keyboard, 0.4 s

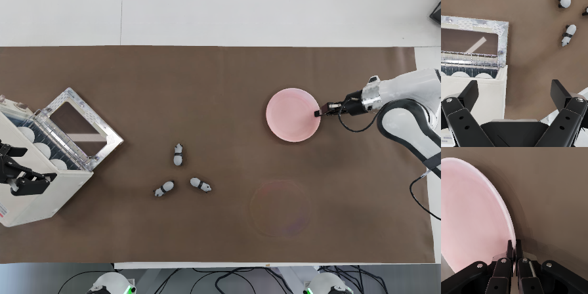R 357 857 215, -58 81 -5, 81 59 6, 5. L -404 534 18, 8 99 6, 78 -2 -62, 88. Camera 879, 0 99 11, 100 0 0

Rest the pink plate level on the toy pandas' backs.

R> a7 r34 s4 x5
